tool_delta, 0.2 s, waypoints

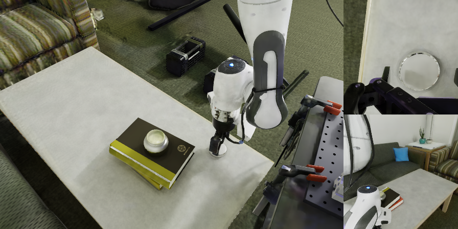R 179 737 508, 7 100 -5, -54 -1 -84, 89. Camera 771, 0 75 67, 100 0 0

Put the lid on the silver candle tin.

R492499524501498501501
